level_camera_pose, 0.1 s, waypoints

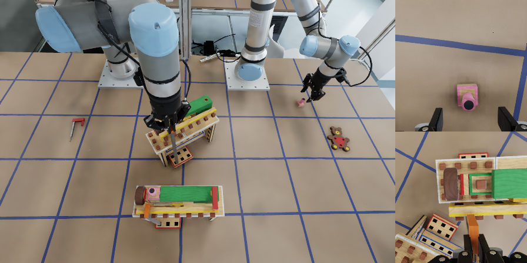R -61 481 285, 1 100 -3, 85 1 53, 11. L 609 736 655, 1 100 0, 15 0 -99, 66. Camera 809, 4 87 50, 100 -4 0
R485620321501600497585501553011 L652684414501600500515500401066

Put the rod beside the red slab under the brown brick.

R484620323501600497585501553000 L652684414500600500515500401065
